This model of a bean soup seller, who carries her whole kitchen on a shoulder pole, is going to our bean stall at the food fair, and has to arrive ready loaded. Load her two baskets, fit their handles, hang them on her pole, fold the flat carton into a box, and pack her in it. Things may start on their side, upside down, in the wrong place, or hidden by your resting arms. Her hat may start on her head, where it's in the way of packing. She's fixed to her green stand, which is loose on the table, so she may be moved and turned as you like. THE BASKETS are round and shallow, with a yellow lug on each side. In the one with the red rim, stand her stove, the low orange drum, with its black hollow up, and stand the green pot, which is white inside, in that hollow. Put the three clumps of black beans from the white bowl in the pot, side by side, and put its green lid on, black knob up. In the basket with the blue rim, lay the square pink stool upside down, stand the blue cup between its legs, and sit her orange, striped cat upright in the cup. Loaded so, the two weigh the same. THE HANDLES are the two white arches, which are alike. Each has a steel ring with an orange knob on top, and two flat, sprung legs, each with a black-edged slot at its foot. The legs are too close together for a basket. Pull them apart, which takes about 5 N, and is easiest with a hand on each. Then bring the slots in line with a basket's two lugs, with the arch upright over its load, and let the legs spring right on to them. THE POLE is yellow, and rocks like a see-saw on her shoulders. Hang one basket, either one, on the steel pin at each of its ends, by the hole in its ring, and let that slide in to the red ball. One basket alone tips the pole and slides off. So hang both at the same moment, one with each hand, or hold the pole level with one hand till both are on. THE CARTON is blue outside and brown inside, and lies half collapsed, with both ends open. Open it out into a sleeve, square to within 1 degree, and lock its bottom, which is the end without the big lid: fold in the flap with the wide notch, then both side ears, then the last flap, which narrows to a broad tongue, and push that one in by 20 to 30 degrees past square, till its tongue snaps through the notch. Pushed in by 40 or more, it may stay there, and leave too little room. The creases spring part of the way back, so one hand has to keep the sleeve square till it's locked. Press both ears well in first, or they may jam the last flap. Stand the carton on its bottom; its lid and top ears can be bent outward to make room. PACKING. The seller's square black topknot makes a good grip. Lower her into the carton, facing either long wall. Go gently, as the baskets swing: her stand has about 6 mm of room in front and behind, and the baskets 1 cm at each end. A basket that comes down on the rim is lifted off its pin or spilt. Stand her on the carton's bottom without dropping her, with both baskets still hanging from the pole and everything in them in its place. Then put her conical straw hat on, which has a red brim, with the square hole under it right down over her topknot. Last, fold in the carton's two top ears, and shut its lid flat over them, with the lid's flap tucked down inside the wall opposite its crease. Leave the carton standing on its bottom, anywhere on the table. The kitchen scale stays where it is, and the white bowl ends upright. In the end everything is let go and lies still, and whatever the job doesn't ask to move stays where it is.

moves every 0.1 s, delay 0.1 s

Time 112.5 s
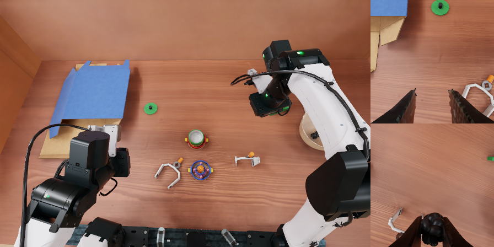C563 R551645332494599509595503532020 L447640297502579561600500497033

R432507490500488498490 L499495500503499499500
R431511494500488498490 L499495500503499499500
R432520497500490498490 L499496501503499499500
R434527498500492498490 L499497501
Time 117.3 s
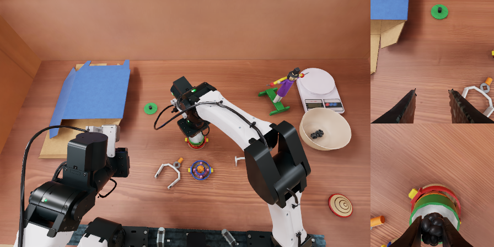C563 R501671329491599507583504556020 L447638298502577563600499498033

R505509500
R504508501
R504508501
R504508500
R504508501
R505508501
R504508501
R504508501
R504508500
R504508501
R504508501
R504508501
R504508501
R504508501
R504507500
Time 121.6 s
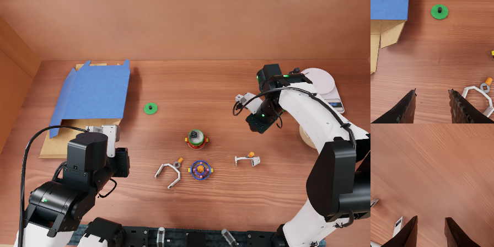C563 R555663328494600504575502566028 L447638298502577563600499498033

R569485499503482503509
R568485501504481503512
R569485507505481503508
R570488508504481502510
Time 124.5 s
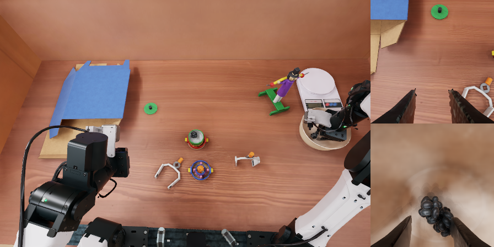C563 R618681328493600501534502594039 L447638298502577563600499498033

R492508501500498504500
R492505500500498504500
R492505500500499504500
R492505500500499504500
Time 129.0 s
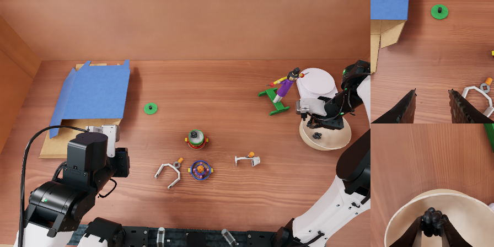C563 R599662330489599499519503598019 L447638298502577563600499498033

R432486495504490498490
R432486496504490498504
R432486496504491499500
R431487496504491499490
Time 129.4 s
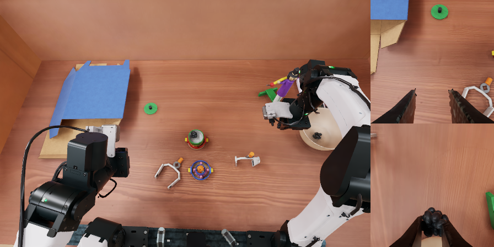C563 R574662328490599496501504600019 L447638298502577563600499498033

R431487496504490499490
R431487496504490500504
R431486497504490500500
R431486499504490501490
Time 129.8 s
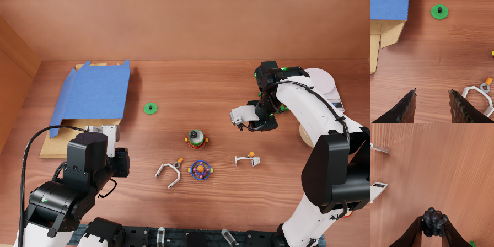C563 R548661327491599494483505598019 L447638298502577563600499498033

R430486502504489501490
R429492501502490501504
R428496500501491501500
R436499501502494501490
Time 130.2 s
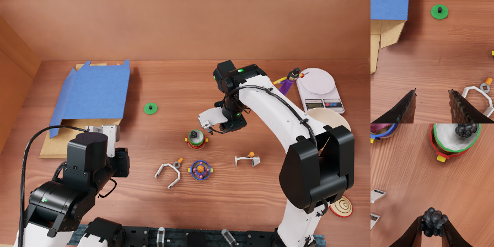C563 R523659326492599494465503594019 L447638298502577563600499498033

R443502502502497501490
R466509503501500501504
R484515505501503501500
R497513506502504501490
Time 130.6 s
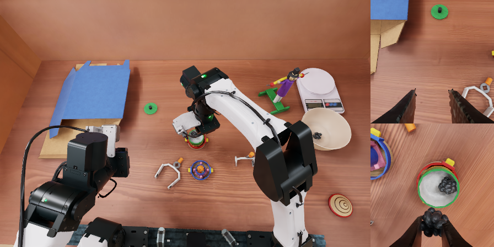C563 R505662325492599493457503590019 L447638298502577563600499498033

R501510505501504500490
R503507501500503499504
R503504502500503499500
R503503502500503499490
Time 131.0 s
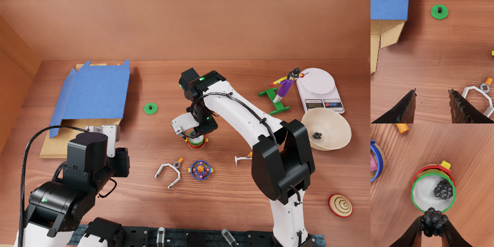C563 R505664326491599494458502591019 L447638298502577563600499498033

R503503502
R503503503500503500504
R503503503
R503503502500503500490
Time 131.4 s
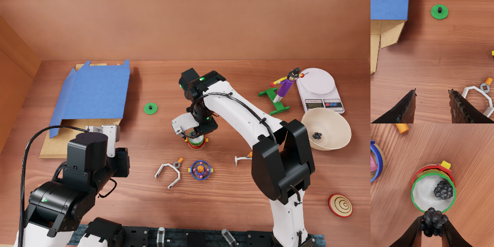C563 R505664326491599494458502591019 L447638298502577563600499498033

R503503502
R503503502500503499504
R502502503
R502502503501503500490
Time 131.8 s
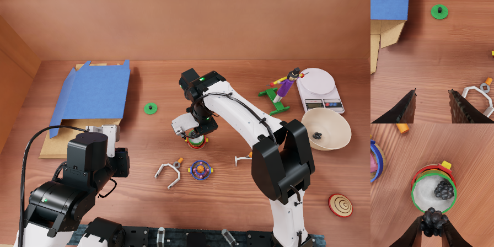C563 R505665326492599494458502591019 L447638298502577563600499498033

R502502503
R502501503501502500504
R503501502
R503501503500502500490
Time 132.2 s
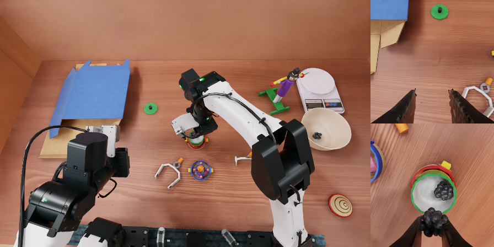C563 R505665326492599494459502591019 L447638298502577563600499498033

R503501502
R502500503501502500504
R502500503
R503500503501502500490
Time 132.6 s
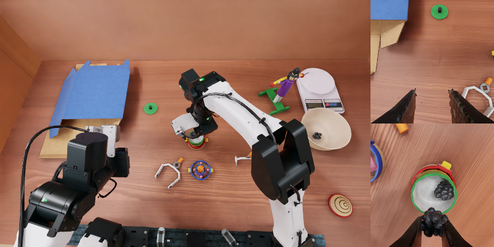C563 R505665326492599494459502591019 L447638298502577563600499498033

R503500503
R502500503501502500504
R502500503
R503500503501502500490
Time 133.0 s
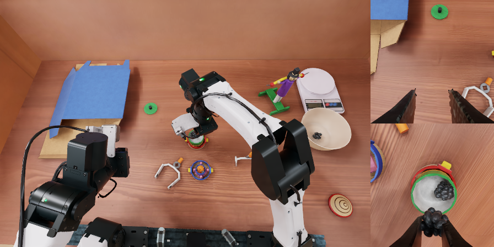C563 R505665326492599494459502591019 L447638298502577563600499498033

R502500503
R502500503501502500504
R502504503
R502507503501502500490
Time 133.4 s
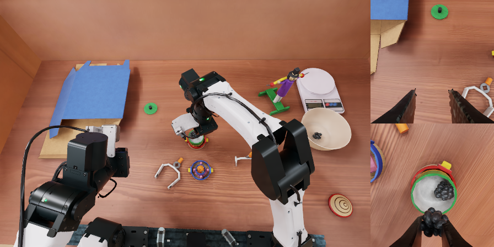C563 R505665326491599494459502591019 L447638298502577563600499498033

R502513502
R502518502500503499504
R503518502
R503517501499503499490
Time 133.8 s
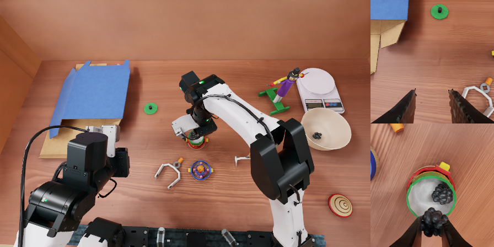C563 R504668327491599495459501591019 L447638298502577563600499498033

R503513501
R503509501500502499504
R503506501
R502505502500502499490
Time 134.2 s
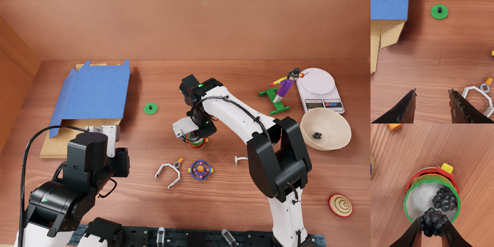C563 R504672326491599494459502591019 L447638298502577563600499498033

R502504502
R502504502501502500504
R502502503
R502501502501502500490
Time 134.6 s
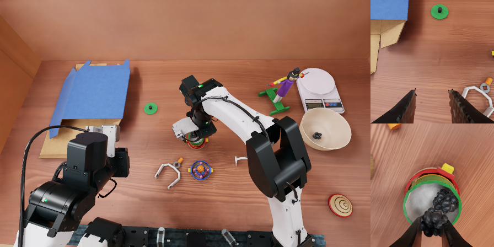C563 R504673326492599494459502591019 L447638298502577563600499498033

R502500502
R502500502501502500504
R502500502
R502500502501502500490
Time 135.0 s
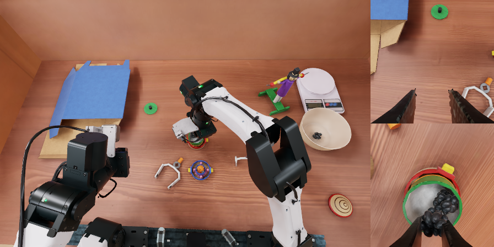C563 R504673326492599494459502591019 L447638298502577563600499498033

R502500502
R502500502501502500504
R502499502
R502498502501502500490
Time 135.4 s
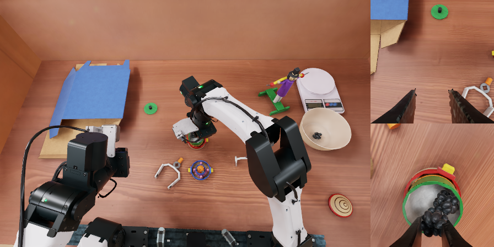C563 R505673326491599494459502591019 L447638298502577563600499498033

R502498502
R502497502501501500504
R501497502
R501497502501501500490
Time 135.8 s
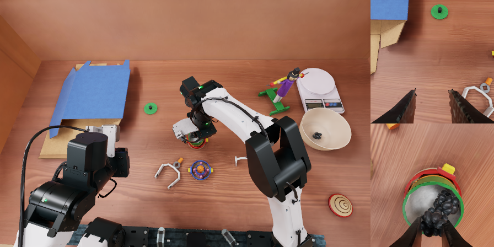C563 R505673326492599494460502592019 L447638298502577563600499498033

R501497502
R501497502501500500504
R501497502
R502497502501500500490
